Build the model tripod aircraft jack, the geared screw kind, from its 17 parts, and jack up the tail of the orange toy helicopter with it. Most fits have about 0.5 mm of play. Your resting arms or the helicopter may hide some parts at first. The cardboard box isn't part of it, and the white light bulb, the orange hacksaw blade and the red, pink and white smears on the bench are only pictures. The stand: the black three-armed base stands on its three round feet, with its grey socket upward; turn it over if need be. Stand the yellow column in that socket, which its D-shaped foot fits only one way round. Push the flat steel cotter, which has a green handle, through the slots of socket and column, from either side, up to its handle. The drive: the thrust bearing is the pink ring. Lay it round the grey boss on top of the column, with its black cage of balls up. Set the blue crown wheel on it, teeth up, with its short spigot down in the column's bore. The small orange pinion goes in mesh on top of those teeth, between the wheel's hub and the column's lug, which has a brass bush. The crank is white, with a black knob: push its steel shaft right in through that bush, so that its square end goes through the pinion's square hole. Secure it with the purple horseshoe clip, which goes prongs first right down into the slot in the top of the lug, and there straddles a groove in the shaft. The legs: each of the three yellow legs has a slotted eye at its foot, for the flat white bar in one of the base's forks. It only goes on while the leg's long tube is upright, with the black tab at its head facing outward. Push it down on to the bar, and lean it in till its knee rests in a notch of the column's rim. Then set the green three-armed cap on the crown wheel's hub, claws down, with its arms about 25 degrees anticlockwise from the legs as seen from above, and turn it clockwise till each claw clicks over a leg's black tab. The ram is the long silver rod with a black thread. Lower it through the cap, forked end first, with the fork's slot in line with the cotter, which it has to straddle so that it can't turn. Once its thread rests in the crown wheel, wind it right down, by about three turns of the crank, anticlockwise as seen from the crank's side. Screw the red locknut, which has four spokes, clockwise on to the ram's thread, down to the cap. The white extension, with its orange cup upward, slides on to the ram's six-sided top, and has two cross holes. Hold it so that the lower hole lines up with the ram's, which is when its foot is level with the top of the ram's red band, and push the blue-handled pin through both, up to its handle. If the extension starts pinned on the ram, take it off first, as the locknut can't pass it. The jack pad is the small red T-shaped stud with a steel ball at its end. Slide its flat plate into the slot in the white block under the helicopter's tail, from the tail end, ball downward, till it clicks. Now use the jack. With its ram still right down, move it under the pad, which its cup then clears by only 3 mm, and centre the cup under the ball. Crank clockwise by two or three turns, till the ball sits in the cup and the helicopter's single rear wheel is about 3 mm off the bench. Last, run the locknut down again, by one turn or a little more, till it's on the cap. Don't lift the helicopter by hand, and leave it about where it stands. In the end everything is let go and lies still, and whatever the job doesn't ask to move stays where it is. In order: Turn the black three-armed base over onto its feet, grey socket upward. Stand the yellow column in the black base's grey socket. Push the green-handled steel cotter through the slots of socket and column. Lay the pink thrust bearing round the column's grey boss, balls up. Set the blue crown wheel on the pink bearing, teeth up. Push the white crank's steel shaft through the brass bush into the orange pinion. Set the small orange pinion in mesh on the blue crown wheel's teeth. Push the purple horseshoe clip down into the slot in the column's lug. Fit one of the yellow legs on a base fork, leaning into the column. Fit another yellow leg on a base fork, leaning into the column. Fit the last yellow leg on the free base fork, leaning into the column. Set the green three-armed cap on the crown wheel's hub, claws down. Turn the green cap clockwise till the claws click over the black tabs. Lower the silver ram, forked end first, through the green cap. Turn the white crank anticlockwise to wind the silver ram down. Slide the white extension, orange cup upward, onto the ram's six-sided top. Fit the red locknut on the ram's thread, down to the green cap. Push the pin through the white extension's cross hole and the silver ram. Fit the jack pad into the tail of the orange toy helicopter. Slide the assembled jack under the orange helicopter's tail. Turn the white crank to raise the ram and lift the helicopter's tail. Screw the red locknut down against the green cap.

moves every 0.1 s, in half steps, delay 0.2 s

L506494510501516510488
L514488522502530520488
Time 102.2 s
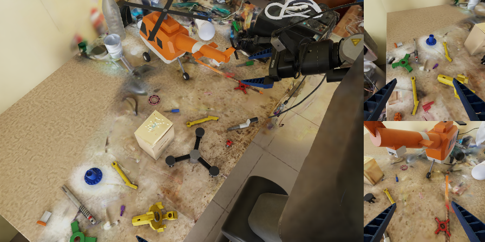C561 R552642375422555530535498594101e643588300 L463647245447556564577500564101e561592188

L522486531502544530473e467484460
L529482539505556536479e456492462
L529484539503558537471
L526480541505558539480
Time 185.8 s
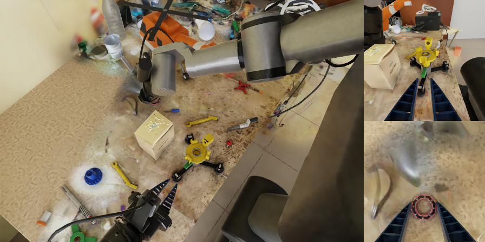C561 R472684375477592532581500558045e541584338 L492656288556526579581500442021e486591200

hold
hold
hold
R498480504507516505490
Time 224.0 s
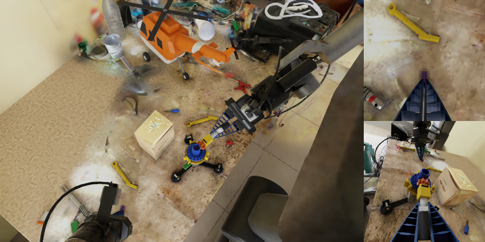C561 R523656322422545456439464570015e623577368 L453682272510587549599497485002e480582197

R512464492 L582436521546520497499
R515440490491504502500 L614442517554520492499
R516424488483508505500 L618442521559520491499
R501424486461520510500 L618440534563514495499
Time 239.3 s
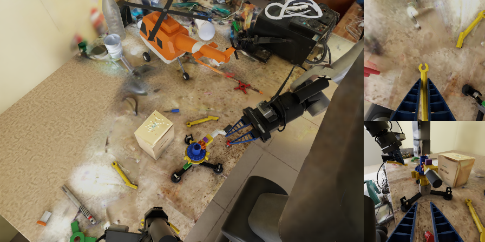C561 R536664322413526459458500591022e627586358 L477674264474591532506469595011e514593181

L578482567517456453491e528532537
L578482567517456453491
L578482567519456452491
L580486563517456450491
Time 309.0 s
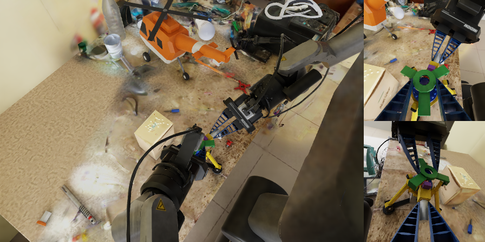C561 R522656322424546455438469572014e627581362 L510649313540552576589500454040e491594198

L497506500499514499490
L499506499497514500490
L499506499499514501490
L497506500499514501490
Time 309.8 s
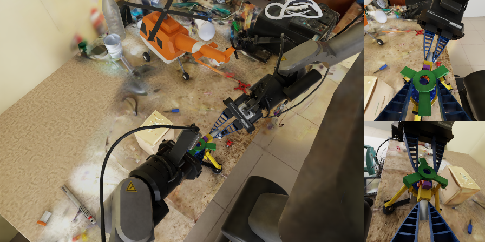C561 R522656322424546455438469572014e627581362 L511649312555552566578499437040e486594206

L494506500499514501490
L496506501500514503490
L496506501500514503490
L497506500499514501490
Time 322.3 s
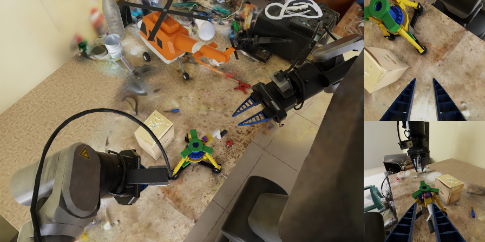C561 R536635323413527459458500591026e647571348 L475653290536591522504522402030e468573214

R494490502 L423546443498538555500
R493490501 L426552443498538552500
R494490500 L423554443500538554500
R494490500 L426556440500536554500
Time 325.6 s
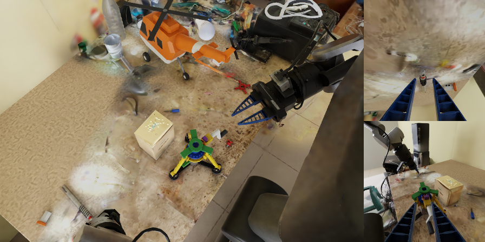C561 R536635324413526459458500591026e647571348 L433677265457587523435488425030e476576197

L493520507
L494516508
L498508507500502500471
L501502507500502500471
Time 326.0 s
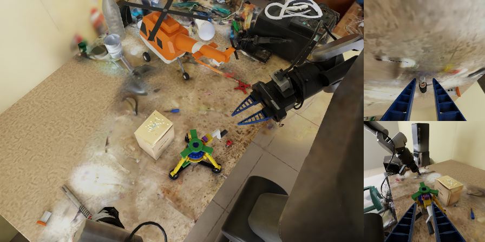C561 R536635324413526459458500591026e647571348 L431682266456587522435486425030e476580201

L502500506500500500484
L501500504500500500491
L501500504499500499491
L503500503499500499491
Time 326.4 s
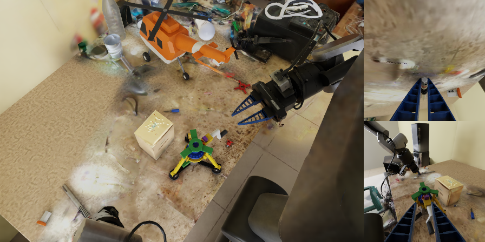C561 R536635324413526459458500591026e647571348 L430683267456587522435486425010e476580201

L503502503
L504502504
L504502504
L504502504
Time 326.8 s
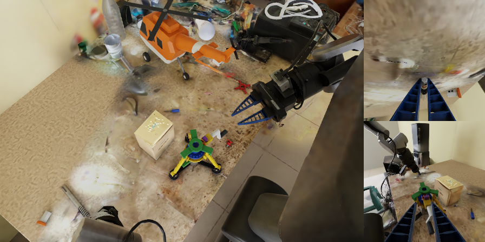C561 R536635324413526459458500591026e647571348 L430682267456587521435485425010e476580202

L503500503
L503500503
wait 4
L501484501
L500466500
L492446521504522502491
L487434543508544501491
L486436560511558498491
L486442569510566496491
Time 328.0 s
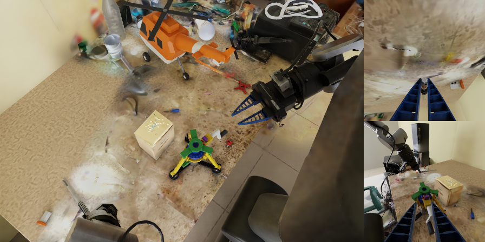C561 R536635324413526459458500591026e647571348 L431675270460587528427487433010e473574201

L503424567505544488491
L519400563500520479491
L550390557493488471491
L569388538484462466491
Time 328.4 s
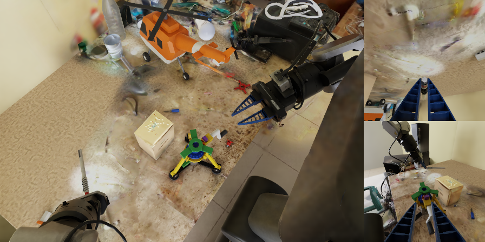C561 R536635324413526459458500591026e647571348 L433663283481588543407497463010e466558205

L578384540484456466491e493456517
L576386537484456466491e493466528
L576390537484456466491
L577390539484456466491
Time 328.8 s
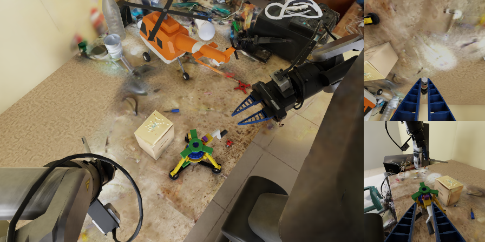C561 R536635324413526459458500591026e647571348 L447641290494596529422514439010e462545211

L577388539484456466491
L576390537484456466491
L577394539482454465491
L581398537482454462491
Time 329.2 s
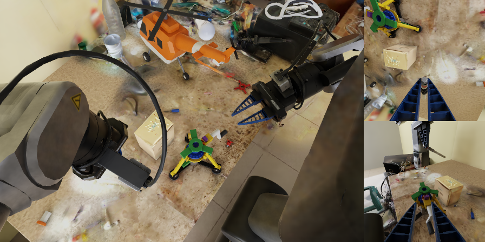C561 R536635324413526459458500591026e647571348 L462623294510598517448520417010e461539218

L585422539483456456491
L590444538483458451491
L591478537485462444491
L593500538488464438491
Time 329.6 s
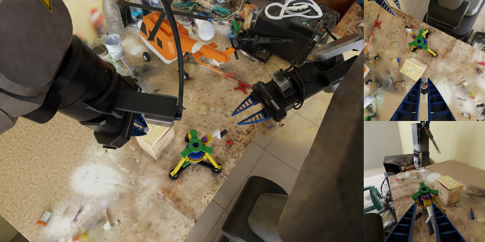C561 R536635324412526459458500591026e647571348 L482602302538592511489516402010e461535230

L591530534488466436491e498562515
L589544534490470434491e502578511
L568546523492478448491
L553538517495482461491
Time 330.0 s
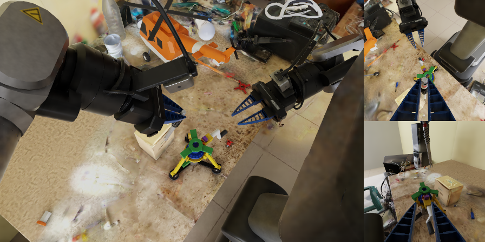C561 R536635324412526459458500591026e647571348 L502603310571568517519506402010e461544235

L525518510498490480491
L507506505499498493491
L497498503
hold
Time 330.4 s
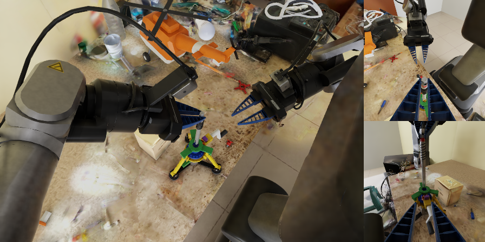C561 R536635324412526459458500591026e647571348 L511609313583551523528497404010e462555235

hold
hold
L499504501499502499491
L499510501
L500508503
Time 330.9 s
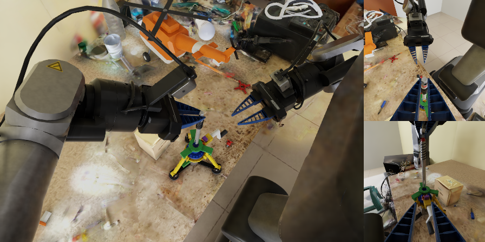C561 R536635324412526459458500591026e647571348 L510609313583551522528497404010e462555236

L500510500497502500491
L501512499
L500514500500502500491
L499512499
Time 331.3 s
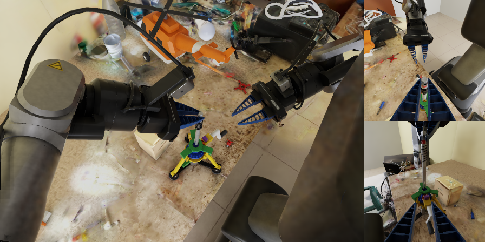C561 R536635324412526459458500591026e647571348 L510610313584550521527495404010e462556238

L500512497499502501491e499492508
L500512497e501490510
L499510501
L499512501
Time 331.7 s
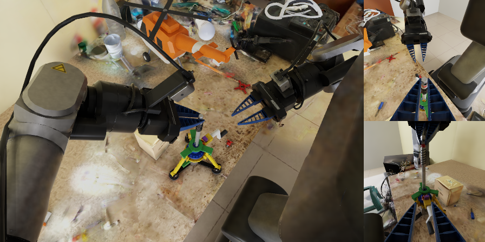C561 R536635324412526459458500591026e647571348 L510612313584551520525496403010e462556239

L500510500500502500491
L500512500
L501512499
L500514497
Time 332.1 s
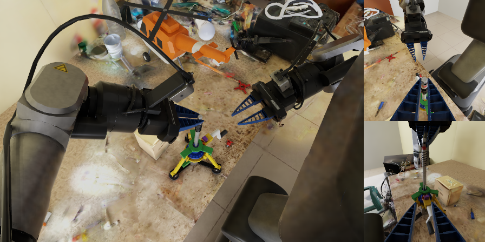C561 R536635324412526459458500591026e647571348 L510614313584551519524496403010e463556240

L500514497500502500491
L499512499e502494511
L500508497e499492508
hold
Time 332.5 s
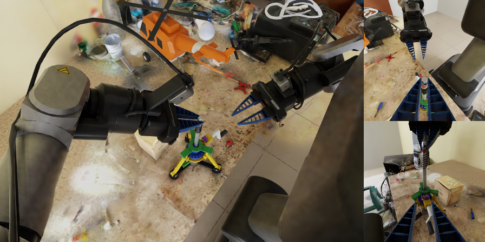C561 R536634324412526459458500591026e647571348 L510616313584550518523496403010e463557241

hold
hold
L499514499
L499526499500502500491
L499526499
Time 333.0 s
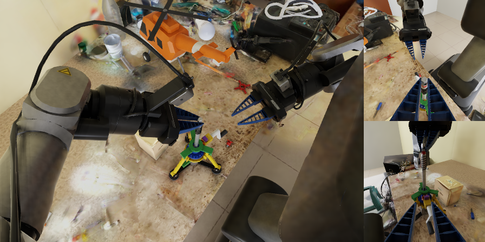C561 R536634324412526459458500591026e647571348 L510616313584551518523496403010e463556242

L501526499
L500528500
L500528497
L500524497497502500491
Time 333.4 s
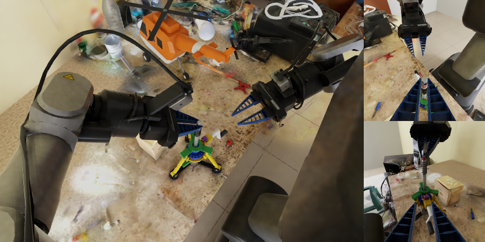C561 R536634324412526459458500591026e647571348 L510621313585551518522496403010e464559243

L500524497e505506514
L501524499
L500516500
L500514500
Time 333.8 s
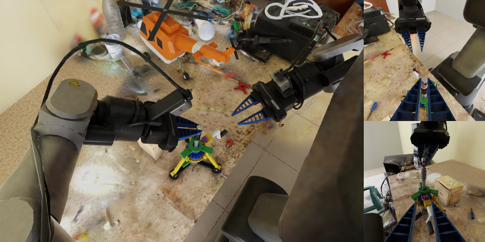C561 R536634324412526459458500591026e647571348 L510626313585551516521495402010e465561245

L500516500
L501518499
L501516499
L500514497
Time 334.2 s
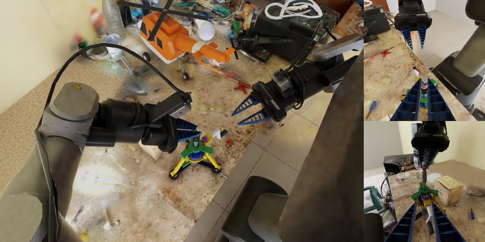C561 R536634324412526459458500591026e647571348 L510628313585551516522495402010e465562246

L500514497
L500514497
L501512499e502496509
L501512499e501494510
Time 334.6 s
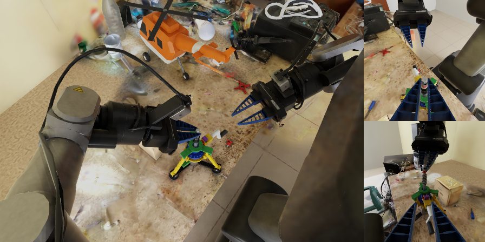C561 R536634324412526459458500591026e647571348 L510631313585551516522495402010e466563247

L500510500
L500510500
L500510500
L500510500
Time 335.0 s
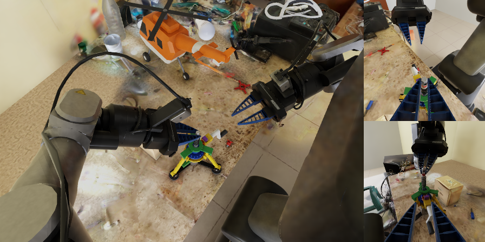C561 R536634324412526459458500591026e647571348 L510633312585551516521495402010e466563248

L501512499
L501510499
L501512499
L501510499
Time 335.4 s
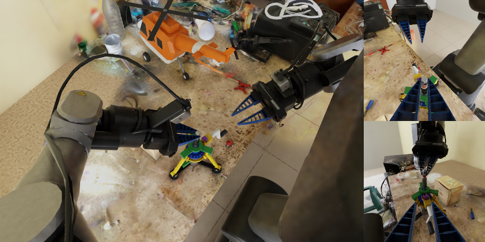C561 R536634324412526459458500591026e647571348 L510634313585551516522495402010e467564249

L500506497
L500504497
hold
hold
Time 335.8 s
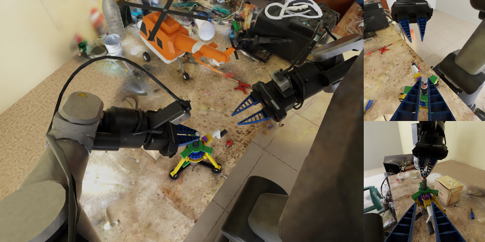C561 R536634324412526459458500591026e647571348 L510635313585551516522495402010e467565249

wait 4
L500504500
L500508500
L500508497
L500508497
L500510497
L500510497501498501491
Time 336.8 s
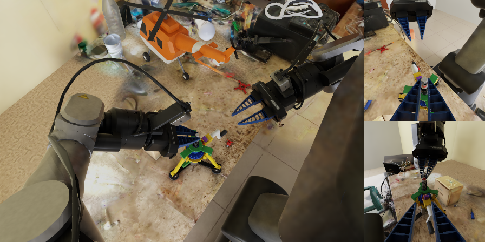C561 R536634324412526459458500591026e647571348 L510637313585551516522495402010e467566249

L501504499
L499500499
hold
hold
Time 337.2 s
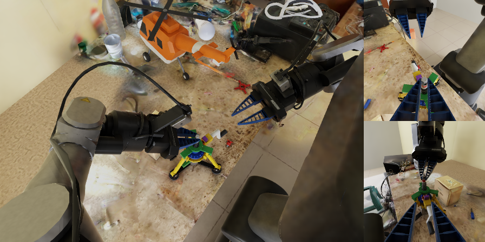C561 R536634324412526459458500591026e647571348 L510638313584551517522496403010e467566248

L500500500500500500514
L500500500500500500514
L500498500500500500511
L499498501
L499500501
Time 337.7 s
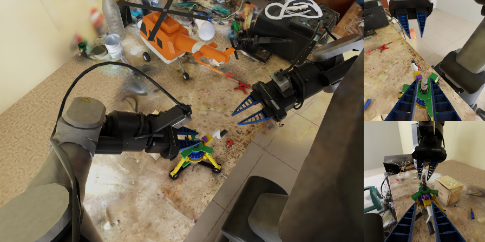C561 R536634324412526459458500591026e647571348 L510638312584551517522496403022e467566248

hold
hold
L486490496
L471480494
